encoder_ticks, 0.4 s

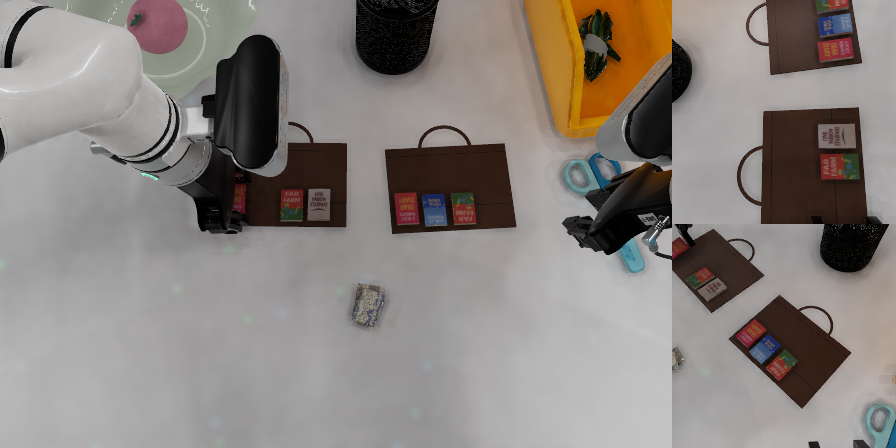R joints 42 66 -156 -84 -93 -29 168, 382 -230 84, 28 27 -92, 73 -69 2, 29. L joints -66 -106 140 31 93 51 -111, 432 81 27, 14 -23 -96, -99 5 -15, 31. Camera 99 0 785, 37 -1 -93, -3 -100 0
2526,2794,279,1095,985,1715,3960,29,1302,840,3639,2406,3109,2629,786,31

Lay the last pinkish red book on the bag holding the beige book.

2526,2794,279,1095,985,1715,3960,28,1301,826,3634,2380,3104,2623,803,24
